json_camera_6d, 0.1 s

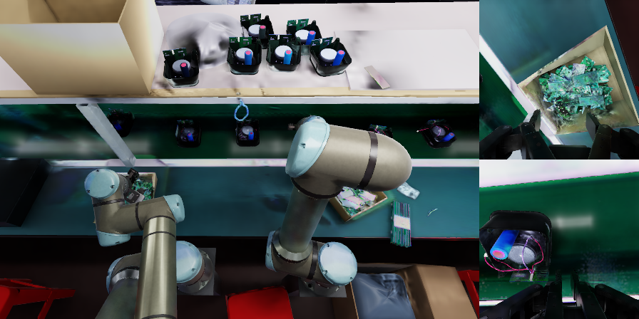R 271 -141 1166, 7 -12 99, -100 -7 6, 15. L -407 107 951, -21 16 97, -51 82 -24, 67. Camera 1038, -2 -50 -86
{"right": {"position": [0.271, -0.141, 1.166], "rotation": [-0.067, 0.990, 0.120, -0.996, -0.074, 0.058], "gripper": 0.015}, "left": {"position": [-0.407, 0.107, 0.951], "rotation": [0.833, 0.546, 0.089, -0.514, 0.823, -0.242], "gripper": 0.067}}

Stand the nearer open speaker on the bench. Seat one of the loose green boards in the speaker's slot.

{"right": {"position": [0.287, -0.139, 1.165], "rotation": [-0.075, 0.990, 0.120, -0.995, -0.083, 0.063], "gripper": 0.016}, "left": {"position": [-0.414, 0.116, 0.957], "rotation": [0.852, 0.515, 0.094, -0.477, 0.837, -0.267], "gripper": 0.066}}
